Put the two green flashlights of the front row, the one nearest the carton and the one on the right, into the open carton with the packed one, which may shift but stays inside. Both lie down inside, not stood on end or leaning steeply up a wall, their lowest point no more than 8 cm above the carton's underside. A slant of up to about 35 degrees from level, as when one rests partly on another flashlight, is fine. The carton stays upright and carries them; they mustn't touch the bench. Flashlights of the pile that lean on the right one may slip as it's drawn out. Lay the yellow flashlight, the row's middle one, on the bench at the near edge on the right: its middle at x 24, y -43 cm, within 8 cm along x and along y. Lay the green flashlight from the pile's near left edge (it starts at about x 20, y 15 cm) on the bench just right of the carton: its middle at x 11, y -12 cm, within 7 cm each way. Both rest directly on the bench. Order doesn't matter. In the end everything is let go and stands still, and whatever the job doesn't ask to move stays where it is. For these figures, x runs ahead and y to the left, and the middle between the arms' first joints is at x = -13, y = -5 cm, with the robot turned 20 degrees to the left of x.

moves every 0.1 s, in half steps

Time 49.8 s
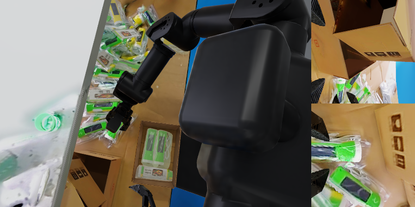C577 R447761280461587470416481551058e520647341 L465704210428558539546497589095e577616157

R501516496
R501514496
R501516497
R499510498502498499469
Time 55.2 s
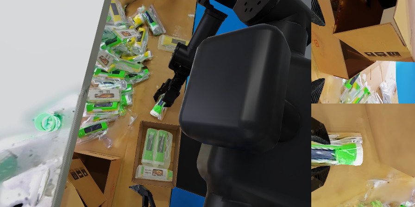C577 R505764311464588469414481547042e560639373 L465704210428558539546497589095e577616157

hold
hold
R497500499499500503523
R499500498499500503523
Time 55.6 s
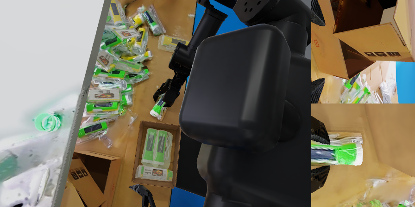C577 R505764310463587469414481547051e560639373 L465704210428558539546497589095e577616157

R503500501500500500519
R501500502500500500508
hold
hold
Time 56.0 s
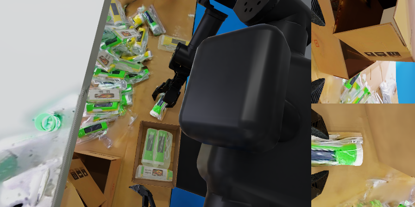C577 R505764310463587469414481547064e561638374 L465704210428558539546497589095e577616157

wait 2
R501474502
R501446502
R505416507500500500531
R510402516500500500531
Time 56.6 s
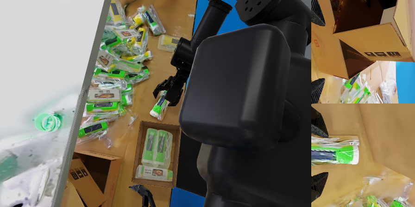C577 R507752311464588469414482547078e564631378 L465704210428558539546497589095e577616157

R518398526501500502524
R525402534501500502510
R527420533
R523436530
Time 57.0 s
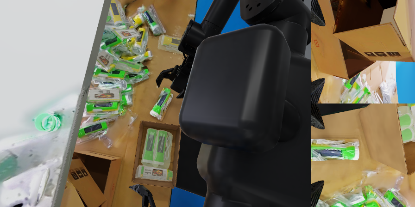C577 R512734316463588468414481547095e571618385 L465704210428558539546497589095e577616157

R512466517
R503488508
hold
hold
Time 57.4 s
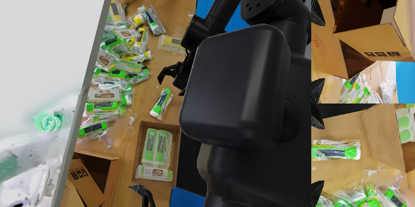C577 R513732317463588469414481547095e573614386 L465704210428558539546497589095e577616157

hold
hold
hold
hold
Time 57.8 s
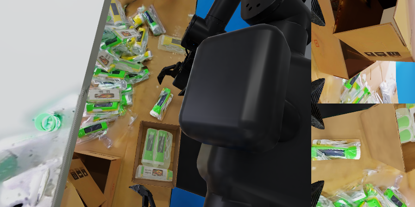C577 R513732317463588469414481547095e573614386 L465704210428558539546497589095e577616157

hold
hold
hold
hold
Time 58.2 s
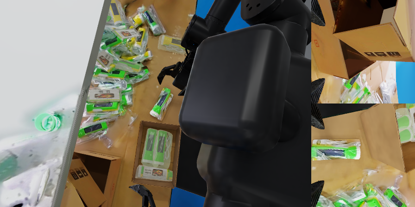C577 R513732317463588469414481547095e573614386 L465704210428558539546497589095e577616157

hold
hold
hold
hold
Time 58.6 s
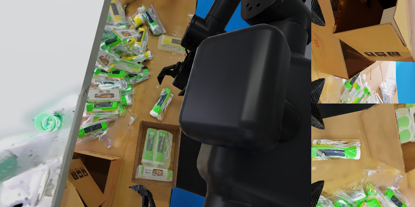C577 R513732317463588469414481547095e573614386 L465704210428558539546497589095e577616157

done
